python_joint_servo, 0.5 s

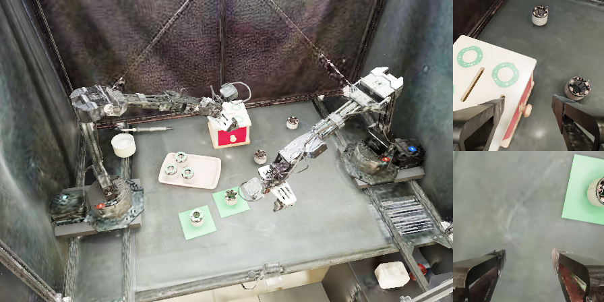R joints 18 16 9 -1 54 1, -134 -40 96, -5 17 -98, 95 30 1, 52. L joints 24 4 26 1 16 -1, 194 17 154, 27 -64 -72, -92 -39 0, 52. Camera -703 218 1040, 65 -13 -75, -20 -98 0
right.servo_j([0.309, 0.274, 0.161, -0.022, 0.935, 0.015])
right.gripper.move(0.052)
left.servo_j([0.418, 0.076, 0.445, 0.017, 0.277, -0.014])
left.gripper.move(0.052)

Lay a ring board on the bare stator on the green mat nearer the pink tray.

right.gripper.move(0.053)
left.servo_j([0.476, 0.188, 0.289, -0.005, 0.304, 0.010])
left.gripper.move(0.053)
